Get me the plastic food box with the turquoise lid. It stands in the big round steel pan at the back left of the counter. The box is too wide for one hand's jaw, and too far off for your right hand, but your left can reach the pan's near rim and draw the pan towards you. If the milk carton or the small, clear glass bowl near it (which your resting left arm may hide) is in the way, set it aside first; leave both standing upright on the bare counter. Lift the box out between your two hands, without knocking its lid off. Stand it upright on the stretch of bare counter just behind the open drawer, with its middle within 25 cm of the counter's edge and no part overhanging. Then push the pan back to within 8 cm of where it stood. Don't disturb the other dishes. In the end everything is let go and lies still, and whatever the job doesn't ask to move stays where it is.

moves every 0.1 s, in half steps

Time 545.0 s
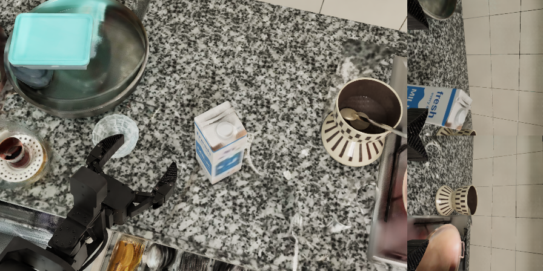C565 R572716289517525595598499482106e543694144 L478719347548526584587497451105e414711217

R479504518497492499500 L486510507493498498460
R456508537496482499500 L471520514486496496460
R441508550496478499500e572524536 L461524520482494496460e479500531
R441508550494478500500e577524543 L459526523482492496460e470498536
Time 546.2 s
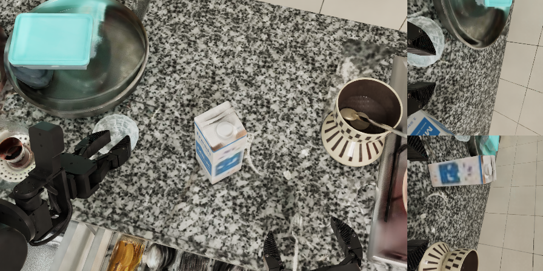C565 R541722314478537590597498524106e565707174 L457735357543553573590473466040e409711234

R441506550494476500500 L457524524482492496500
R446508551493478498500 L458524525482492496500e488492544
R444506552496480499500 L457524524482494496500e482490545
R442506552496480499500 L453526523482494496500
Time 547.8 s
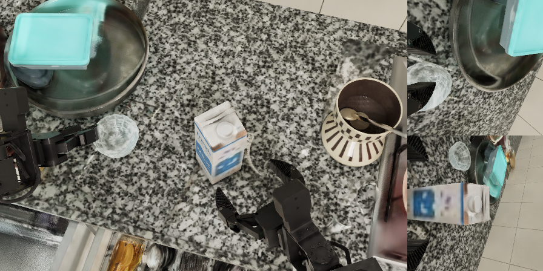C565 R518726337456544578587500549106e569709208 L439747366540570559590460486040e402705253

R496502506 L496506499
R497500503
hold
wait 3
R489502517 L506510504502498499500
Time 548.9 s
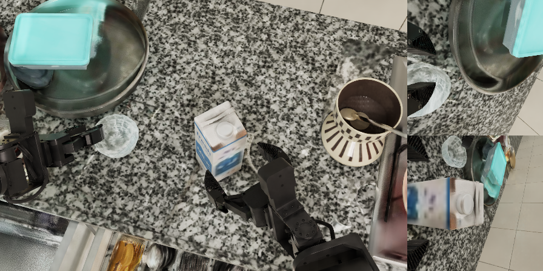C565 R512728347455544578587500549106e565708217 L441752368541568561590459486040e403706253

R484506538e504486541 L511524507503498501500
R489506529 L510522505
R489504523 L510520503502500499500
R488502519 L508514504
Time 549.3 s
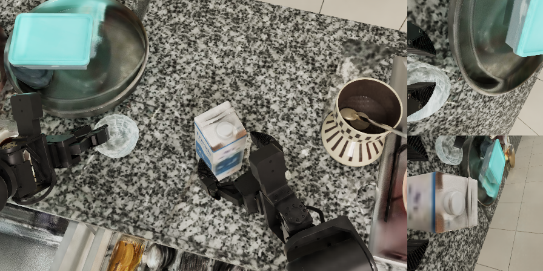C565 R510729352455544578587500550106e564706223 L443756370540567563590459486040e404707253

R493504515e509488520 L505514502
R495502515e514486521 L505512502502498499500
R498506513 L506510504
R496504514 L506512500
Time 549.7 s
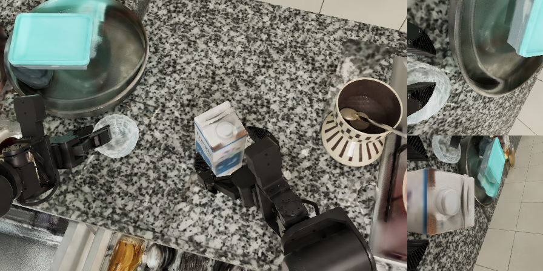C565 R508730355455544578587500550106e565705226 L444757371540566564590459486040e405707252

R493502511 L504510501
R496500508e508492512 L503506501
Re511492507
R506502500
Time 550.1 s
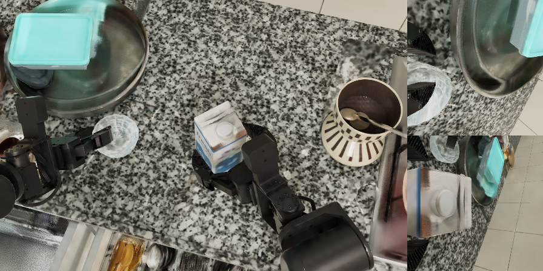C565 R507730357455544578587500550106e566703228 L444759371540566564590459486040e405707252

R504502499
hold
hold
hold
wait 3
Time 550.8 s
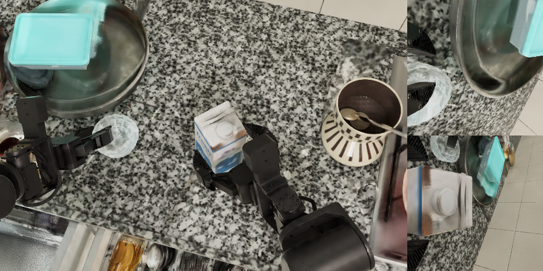C565 R508730356456544578587500549106e566703228 L444759371540566564590459486040e406707252

R500502500500498500460 L500500500503500501460
R500500500500498500460 L500500500503500501460
R501500502500500500460 L501500497500500500470
R500498500500500500470 L500500500500500500490
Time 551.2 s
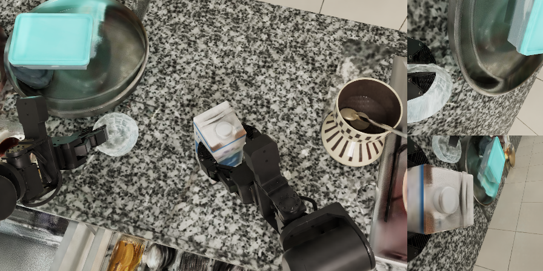C565 R508730356455544578587500550073e566703228 L445758371540565565590459486009e406707252

R498500501500500500485 L497504497498500501491
R498500501500500500487 L497504499498500501491
R498500501500498500488 L497504499498500501491
R498500501500498500488 L497504499
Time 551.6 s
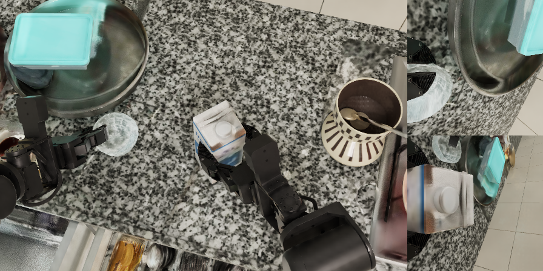C565 R508730357455544578587500550070e566703228 L445758371540565564590459486009e406707252

R499486498 L504478501
R499472498 L512452504
R508464506500502500490 L541452520502498499491
R519456517 L564462537506496498493
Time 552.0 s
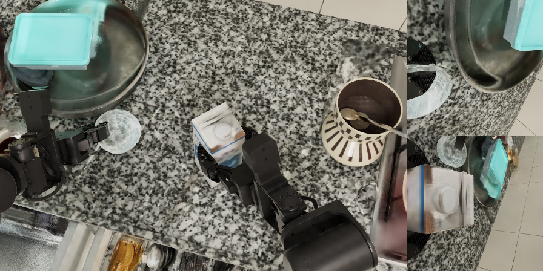C565 R508729355456547576587501550070e567702229 L448754372537568564591461488008e409708255

R525450523505506502490e521482516 L580474535505496496493
R530458525507506502490e524482513 L577480537503496497493
R540470528506508498490 L577482539503496497493
R542478528504508499490 L578482540505496496493
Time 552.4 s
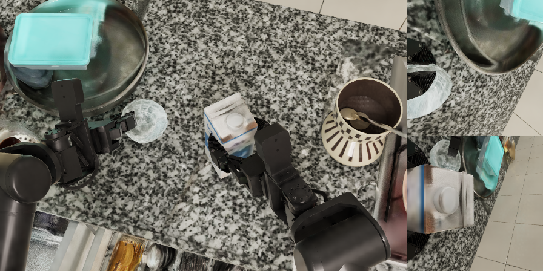C565 R514726359459546579589500546070e570700231 L462753378535567565591461491008e419709260

R542478528504508501490 L579484538505496496493e535494532
R544478529505508502490 L577484537503496497493e529490534
R546480528505508502490 L577484537
R531480521504506501490 L551482524
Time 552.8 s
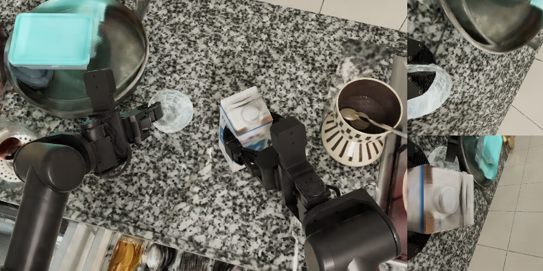C565 R520726362462546580591501542070e571699231 L474753383534567566592460494008e426708266

R529478522504506501490e519484510 L549482525503496497493
R535478526504508501490e519482512 L556486533503494497493
R547480530506508498490 L583482537502496495493e530480538
R544480529504508501490 L577482539503496497493e525476542
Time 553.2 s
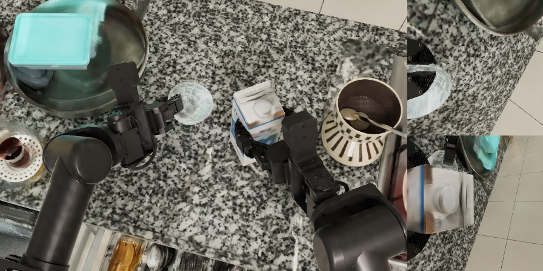C565 R527726366467546582593500538070e573697233 L486753388532567567591460497008e433705271

R542478528504508501490 L575486537504498499493
R545476531504510501490 L577486537504496499493
R543478532504508501490 L577482537503496497493
R542482530505508502490 L574480535503496497493e536464542
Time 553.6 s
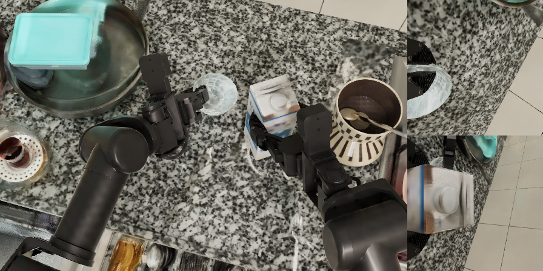C565 R534726369471547583594500533070e574696234 L498753393530567568592460499008e441701277

R535482526507508502490 L565482534e527462541
R526482520504506501490 L548484528504498499493
R514490516e511490507 L537494521
R509494514e510490505 L531500517
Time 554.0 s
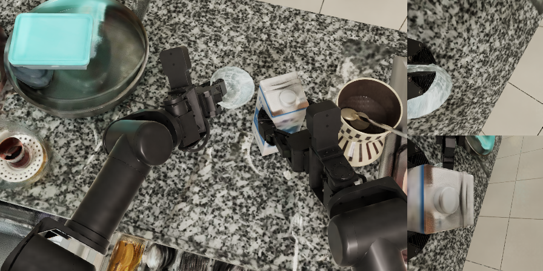C565 R539727372473546585596501530070e574695235 L508754398528567569592460501008e447695283

R508498510 L524504515e510476522
R507498508 L522498515503498497493e506476523
R505494509 L516496516
R505494509 L517494513
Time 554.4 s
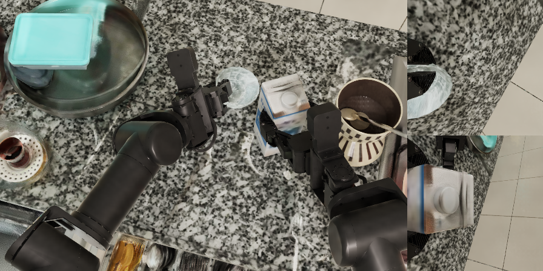C565 R540730372474546585596500529070e575695235 L511757399528566569592460502008e449692286

R503494508 L519496510
R502496506 L516498509
R502500506 L513502508502498499493
R501500504 L510500505e503484514
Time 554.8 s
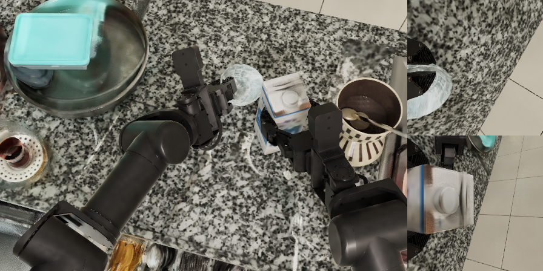C565 R541730373474545585596500529070e574695235 L514757401528565570591459502008e452689287

L507500502e496488512
Re509494501 L497498503
Re509494501
hold
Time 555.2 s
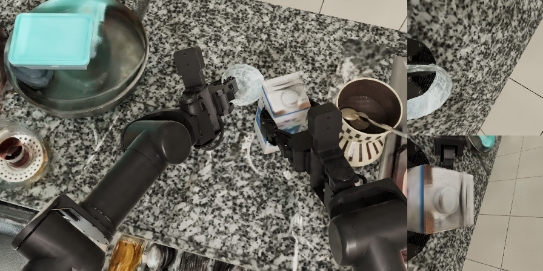C565 R540730373474545585596500529070e575694236 L514757401528565570591459502008e451688289

hold
hold
R503498501502502499527 L500500500500500500533
R501498502502502499527 L502500499500500500533
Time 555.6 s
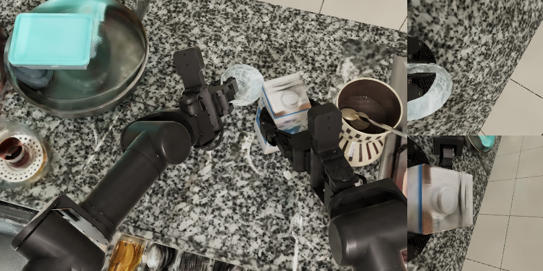C565 R541730373474544586596500529080e575694236 L514757401528566570591460502020e451688289

R500500500500500500523 L503498501500500500527
R499502498500500500510 L503494503499500498511
L503494503
L503496503
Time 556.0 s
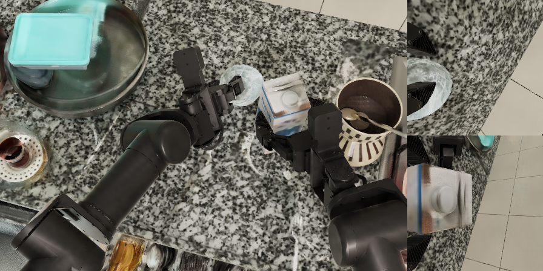C565 R541730373474544586596500529097e575694235 L514757401528566570591459502039e451688289

hold
hold
R505498485 L490474489
R510496469 L479450476
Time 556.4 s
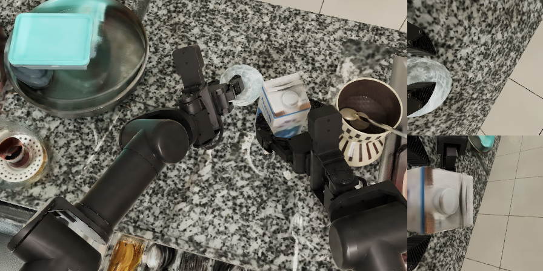C565 R541729372474544586596500529097e576695235 L514755400528566570591459503039e450689288

R515496459 L464444470503506503500
R516494456 L459448468504512505500
R514494461 L459458474504512505500e423510493
R516494450 L453476481505520509500e421496505
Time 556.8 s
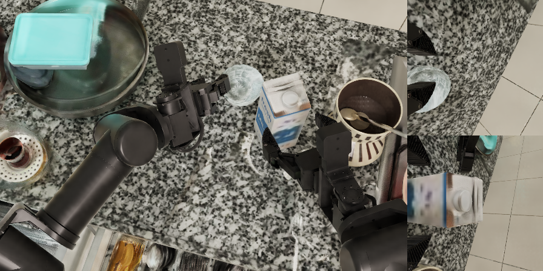C565 R543728363474544586596500529097e581696226 L505744394531565569592462494039e433695285

R519492438498498501500 L445494483508530516500
R518496430497492499500 L436502487507534519500
R513494434496484495500 L438502488506534517500
R505500441494480494500 L437502490509532518500
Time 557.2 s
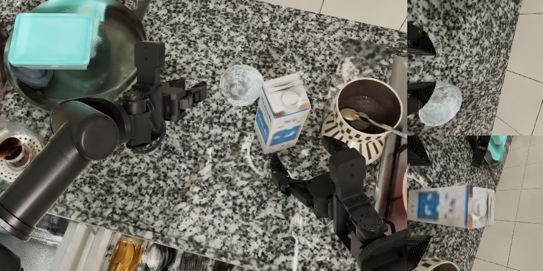C565 R546728351469546583594499535097e588695217 L495744391539566564592472474039e419691286

R502500453494480494500 L437500490509532518500
R497504461494478494500 L438502486507534519500
R496502465494478494500 L435500489507532519500
R496502472494478494500 L437502488509532518500
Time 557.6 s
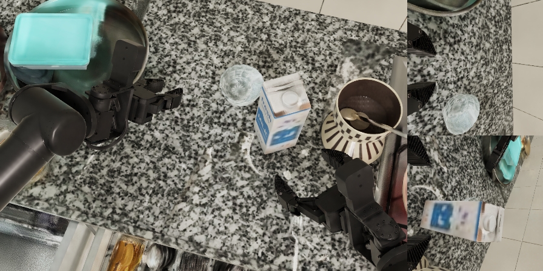C565 R545729341458552574586497551097e595690213 L481744389546568557585486449039e405684287

R496502472494478494500 L438504488508534516500
R497504473494478494500 L438504488506534517500
R498504475495478491500 L437502490507532519500
R496504476495478491500 L438500492509532518500
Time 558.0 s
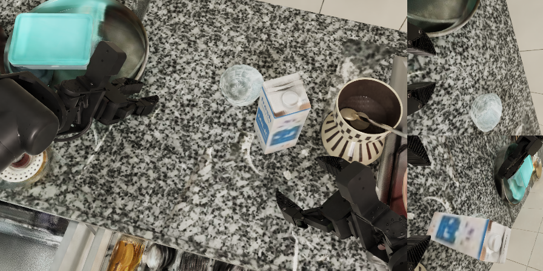C565 R543730335449558564576496565097e599685214 L469744386551571549570498429039e396676287

R495502474494478494500 L437502490508532516500
R496502476494478494500 L437502488508532516500
R498504475494480494500 L435502489509532518500
R496504476494480494500 L435504489507532519500
